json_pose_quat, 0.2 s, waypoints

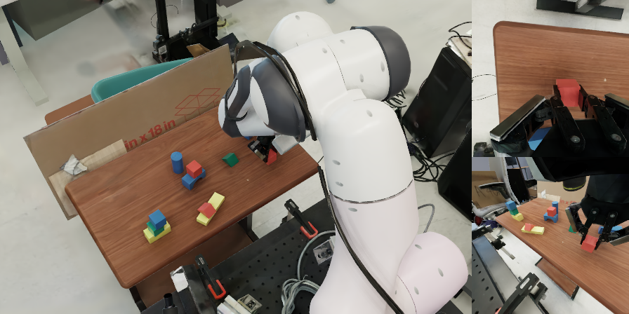R 516 -157 47, 0 0 -100, -15 99 0, 29. Camera -125 345 1146, 50 -31 -81, -53 -85 0
{"arm": {"position": [0.516, -0.157, 0.047], "rotation": [0.001, 0.074, -0.997, 0.000], "gripper": 0.029}}

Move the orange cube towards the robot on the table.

{"arm": {"position": [0.517, -0.158, 0.045], "rotation": [0.002, 0.070, -0.998, 0.002], "gripper": 0.000}}
